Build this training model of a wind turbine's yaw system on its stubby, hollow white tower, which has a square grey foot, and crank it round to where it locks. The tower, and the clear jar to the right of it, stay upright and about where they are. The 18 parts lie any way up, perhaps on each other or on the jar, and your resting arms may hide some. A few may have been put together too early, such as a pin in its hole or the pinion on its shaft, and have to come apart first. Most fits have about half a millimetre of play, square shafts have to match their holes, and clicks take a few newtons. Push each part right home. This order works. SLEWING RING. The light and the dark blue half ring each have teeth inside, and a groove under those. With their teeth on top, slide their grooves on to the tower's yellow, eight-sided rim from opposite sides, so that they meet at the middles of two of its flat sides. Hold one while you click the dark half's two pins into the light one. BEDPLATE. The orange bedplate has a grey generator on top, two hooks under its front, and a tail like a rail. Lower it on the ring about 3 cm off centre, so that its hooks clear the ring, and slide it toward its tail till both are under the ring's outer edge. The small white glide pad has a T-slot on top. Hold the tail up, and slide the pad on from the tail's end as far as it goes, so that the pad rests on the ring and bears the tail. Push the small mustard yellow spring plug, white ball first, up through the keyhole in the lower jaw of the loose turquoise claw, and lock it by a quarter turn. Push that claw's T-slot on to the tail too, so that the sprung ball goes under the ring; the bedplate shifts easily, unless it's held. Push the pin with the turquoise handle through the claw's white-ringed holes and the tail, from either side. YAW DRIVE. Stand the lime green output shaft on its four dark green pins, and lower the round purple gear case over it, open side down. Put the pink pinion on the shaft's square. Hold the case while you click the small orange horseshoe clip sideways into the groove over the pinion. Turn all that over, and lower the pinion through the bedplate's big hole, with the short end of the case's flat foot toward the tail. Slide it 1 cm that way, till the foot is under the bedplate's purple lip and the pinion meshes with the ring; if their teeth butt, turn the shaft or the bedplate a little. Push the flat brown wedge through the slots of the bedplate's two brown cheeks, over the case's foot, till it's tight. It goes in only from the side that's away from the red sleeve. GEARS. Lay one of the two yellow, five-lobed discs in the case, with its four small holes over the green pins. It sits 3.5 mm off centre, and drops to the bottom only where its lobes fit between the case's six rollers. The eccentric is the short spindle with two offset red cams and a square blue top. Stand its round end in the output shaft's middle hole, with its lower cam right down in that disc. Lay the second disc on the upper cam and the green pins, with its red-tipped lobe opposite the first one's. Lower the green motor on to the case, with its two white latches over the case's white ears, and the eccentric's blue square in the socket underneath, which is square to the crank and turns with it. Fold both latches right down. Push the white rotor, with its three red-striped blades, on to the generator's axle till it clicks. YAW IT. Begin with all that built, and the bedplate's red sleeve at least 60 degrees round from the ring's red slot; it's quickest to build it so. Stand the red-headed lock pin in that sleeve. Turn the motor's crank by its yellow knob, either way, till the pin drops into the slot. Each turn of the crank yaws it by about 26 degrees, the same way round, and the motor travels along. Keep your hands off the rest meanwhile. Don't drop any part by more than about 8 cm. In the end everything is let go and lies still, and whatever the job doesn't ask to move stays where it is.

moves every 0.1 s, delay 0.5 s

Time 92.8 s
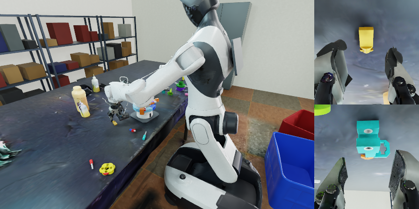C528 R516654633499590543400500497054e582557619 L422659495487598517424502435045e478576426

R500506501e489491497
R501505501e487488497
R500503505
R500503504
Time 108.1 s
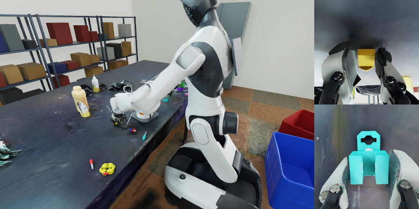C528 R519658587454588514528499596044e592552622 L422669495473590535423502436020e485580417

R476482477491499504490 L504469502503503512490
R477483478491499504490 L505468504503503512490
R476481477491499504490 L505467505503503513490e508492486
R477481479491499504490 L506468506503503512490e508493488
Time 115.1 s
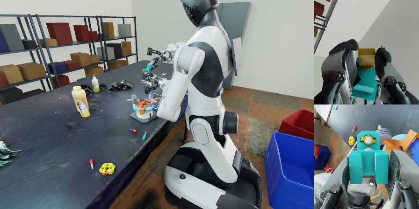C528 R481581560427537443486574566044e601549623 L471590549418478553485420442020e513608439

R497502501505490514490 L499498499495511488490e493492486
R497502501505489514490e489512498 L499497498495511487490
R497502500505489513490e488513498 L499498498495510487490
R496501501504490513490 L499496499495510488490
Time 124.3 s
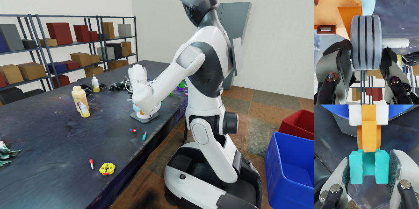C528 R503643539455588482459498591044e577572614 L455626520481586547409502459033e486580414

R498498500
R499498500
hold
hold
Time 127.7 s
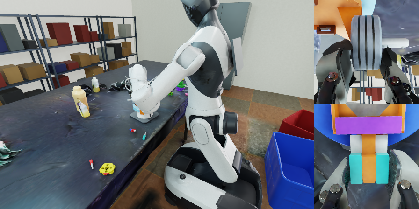C528 R496644536456588482459498591044e570573610 L455626520481586547409502459033e485578414

R499500500500500501514
R500500500500500501512
R505503500
R504503500
R503502501
R502502501
R503498501
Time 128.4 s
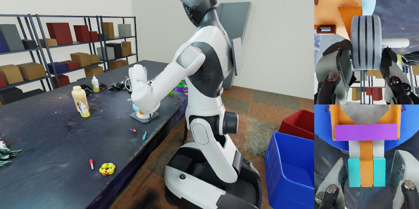C528 R494643536453587482459497591055e570573610 L455626520481586547409502459033e485578414

R504494501
R507487503
R508482504
R509482505497500507500
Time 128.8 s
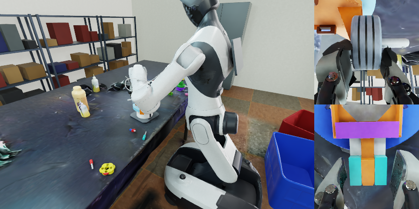C528 R495643536454587482459497591056e570573610 L455626520481586547409502459033e485578414

R510484505494500514500
R515493507493500516500
R519500506492500515500
R518509506492500514500
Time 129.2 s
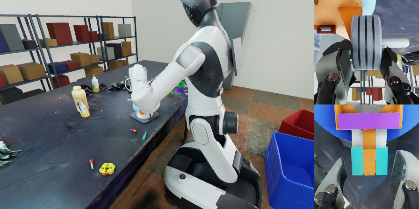C528 R498640536455587482459498591056e573572612 L455626520481586547409502459033e485578414

R515514506493500514500
R512519504493501514500
R508522503493501514500e528515493
R506524501493500514500e521518491
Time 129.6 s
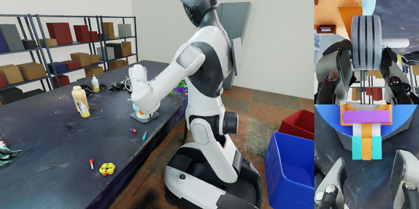C528 R501634539438575475459497591056e586572616 L455626520481586547409502459033e485578414

R503523502493500514500
R503516502496500508500
R501514499496500507500
R498510497495500510500
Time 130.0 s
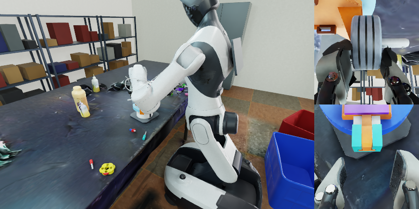C528 R504637540425558469459497591056e601574617 L455626520481586547409502459033e485578414

R499514498496500509500
R500509498498500505500
R500507498498500504500
R499505498497500506500
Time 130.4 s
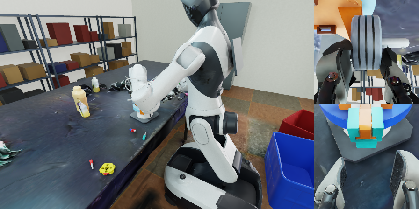C528 R506645541416541464460498592056e607580614 L455626520481586547409502459033e485578414

R498508499497500506500
R498508498498500506500
R498507498498500506500
R499505498498499504500
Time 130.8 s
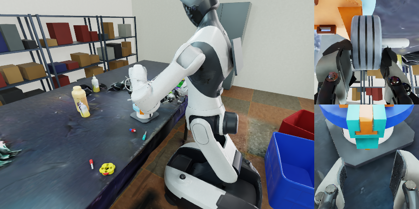C528 R505648540412528462460498592056e606585611 L455626520481586547409502459033e485578414

R499503499
hold
R499498499
R500498499
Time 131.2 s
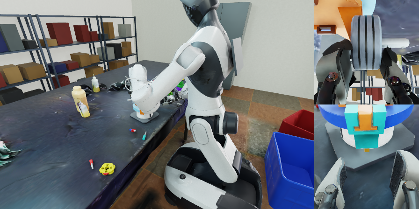C528 R504651540410520462461498592056e605588609 L455626520481586547409502459033e485578414

hold
hold
hold
hold
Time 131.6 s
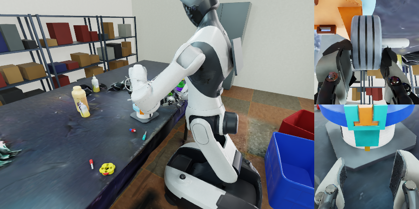C528 R504652540409516461460498592056e604590607 L455626520481586547409502459033e485578414

R495501497
R489502494500500502500
R485502493
R486503494
R488503496
R490502497
R491501498
R492501498
R494500499
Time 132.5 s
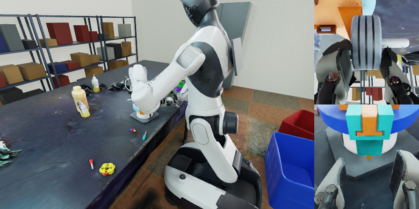C528 R500652537409514460460498592056e601592606 L455626520481586547409502459033e485578414

R494501499
R494501499
R494501499
R496501500
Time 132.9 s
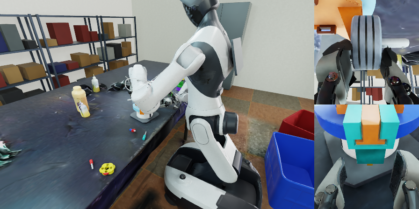C528 R497653536409514460460498592056e599594604 L455626520481586547409502459033e485578414

R497500501500501500460
R498500501500501499460
R499500500500500499460
R499500500500500500467
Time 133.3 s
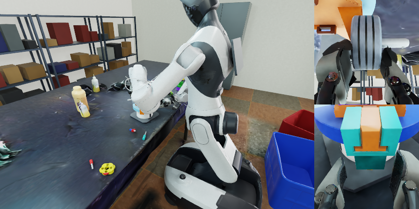C528 R495653535409514461460498592056e597594604 L455626520481586547409502459033e485578414

R499500500500500500467
R499500500500500500467
hold
hold
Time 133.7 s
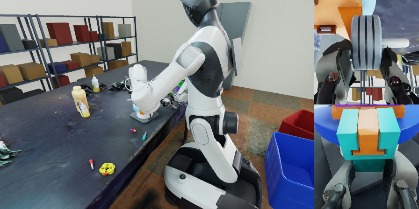C528 R494653535409514461461498592035e597595603 L455626520481586547409502459033e485578414

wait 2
R501501501500501499490 L503501501501501499490
R501502502500502498490 L505501502
R501502501 L505501502
R501501501499500500490 L504501502
R498500500 L504501502
R496500500 L504501502
R497500500 L504501502
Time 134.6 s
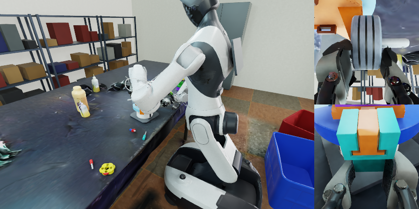C528 R494653535409515462461498592035e597595603 L455626520481586548409502460033e485578414

R497500500 L504501502
R497500500 L504501502
R497500500 L504501502
R497500500 L504501502
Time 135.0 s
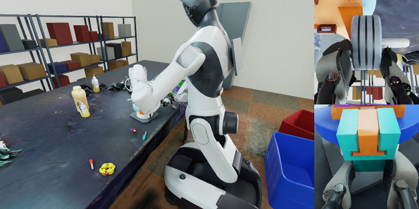C528 R494653535409515461461499592035e597595603 L455626520481586548409502460033e485578414

R497500500 L504501502
R497500500 L504501502
R497500500 L504501502
R497500500 L504501502
R497500500 L504501502
R497500500 L504501502
R497500500 L504501502
R497500500 L504501502
R497500500 L502501501
R497500500 L500501500
R497500500 L500501500500500500514
R497500500 L500501500500500500514
R497500500 L500501500500500500512
R498500500 L497501499
R497500500 L496501498
R497500500 L496501498
R498500500 L496501498
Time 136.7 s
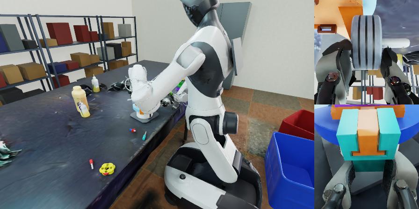C528 R494653535409515461461499592035e597595603 L456626520482585549408503460038e485578414

R498500500 L498495495
R497500500 L501489492
R497500500 L503476487
R498500500 L505469483
R498500500 L506485476497503501494
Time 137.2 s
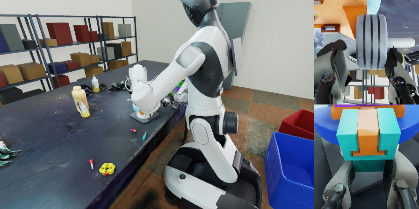C528 R494653535409515461461499592035e597595603 L456626521482585549408503461045e485578414

R497500500 L509505471494508501494
R497500500 L509513473494508501500
R498500500 L507518476494507501500
R498500500 L506525476494507500500
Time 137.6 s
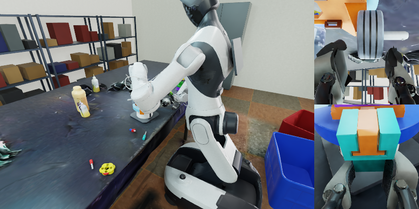C528 R494653535409515461461499592035e597595603 L458620517482586548408503460045e485575410

R497500500 L507529475493507500500
R497500500 L506529472492507500500
R498500500 L508527472492507499500
R498500500 L507526470492507499500
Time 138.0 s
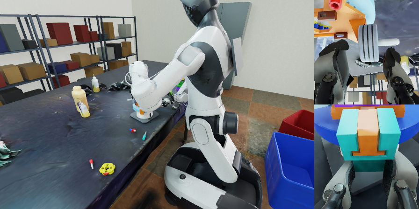C528 R494653535409515461461499592035e597595603 L461620508485588545405500468040e487569404

R497500500 L507524469492507500500
R497500500 L507523468491507500500
R498500500 L509521468491507499500
R498500500 L509519467491507499500
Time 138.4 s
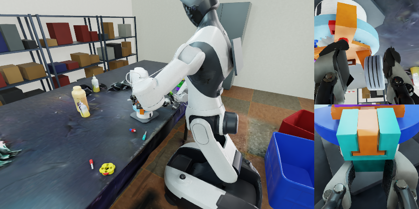C528 R494653535409515461461499592035e597595603 L464631498490592537402497480040e490565399

R497500500 L508518465491507499500
R497500500 L509517465492507499500
R498500500 L509516465492506499500
R498500500 L510515464491506499500
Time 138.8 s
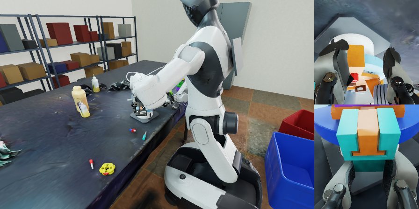C528 R494653535409515461461499592035e597595603 L467640486494596528400496491040e491561395

R497500500 L509512468492506498500
R497500500 L507508479495504499500
R498500500 L504509484496503500500
R498500500 L504511485496503499500
